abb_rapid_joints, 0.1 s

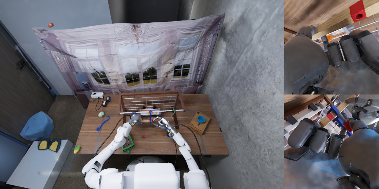R joints -64 -24 -11 -98 -3 23 15, 505 -37 222, 9 96 -27, -99 8 -6, 13, tips -45 -156 228, -46 -177 230, -17 -147 130, 6 -146 128, 25 -145 122. L joints 44 46 34 -125 36 27 -26, 536 62 176, 9 -25 -97, 100 6 7, 16, tips -75 152 217, -76 177 217, -37 148 124, -17 150 124, 3 154 118. Camera -89 39 1346, 63 2 -77, 0 -100 -3
T_ROB_R: MoveAbsJ [-64.3,-24.4,-11.2,-98.0,-2.6,22.9,14.6], vmax, fine, tool0;
T_ROB_R: g_MoveTo 12.9;
T_ROB_R: Set_thumb [-45.2,-155.7,227.6];
T_ROB_R: Set_index [-46.0,-177.0,229.9];
T_ROB_R: Set_middle [-17.1,-147.4,129.8];
T_ROB_R: Set_ring [6.1,-146.4,127.9];
T_ROB_R: Set_little [24.9,-144.7,121.9];
T_ROB_L: MoveAbsJ [43.9,45.7,34.3,-124.6,36.1,27.4,-26.3], vmax, fine, tool0;
T_ROB_L: g_MoveTo 16.1;
T_ROB_L: Set_thumb [-75.1,152.3,216.5];
T_ROB_L: Set_index [-76.2,177.0,217.4];
T_ROB_L: Set_middle [-36.6,148.3,124.4];
T_ROB_L: Set_ring [-17.0,150.3,123.7];
T_ROB_L: Set_little [2.9,154.2,117.8];

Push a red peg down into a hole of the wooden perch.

T_ROB_R: MoveAbsJ [-61.1,-22.5,-12.2,-93.0,-1.8,26.0,14.2], vmax, fine, tool0;
T_ROB_R: g_MoveTo 0.0;
T_ROB_R: Set_thumb [-45.3,-155.7,227.7];
T_ROB_L: g_MoveTo 0.0;
T_ROB_L: Set_thumb [-75.1,152.3,216.6];
T_ROB_L: Set_ring [-17.1,150.4,123.5];
